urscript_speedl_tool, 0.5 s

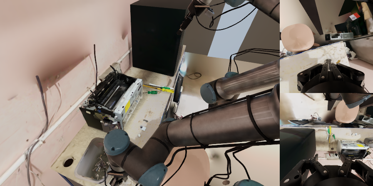R 222 285 842, -43 89 16, -35 0 -94, 87. L -67 690 219, 0 100 0, -59 0 -81, 4. Camera 711, 0 67 75, 100 0 0

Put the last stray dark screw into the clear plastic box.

speedl(in_tool([0.000, 0.000, 0.000, 0.00, 0.00, 0.00]), a=5) # right
rq_move(1) # right
speedl(in_tool([-0.036, 0.008, -0.147, 0.00, 0.00, 0.00]), a=5) # left
rq_move(254) # left
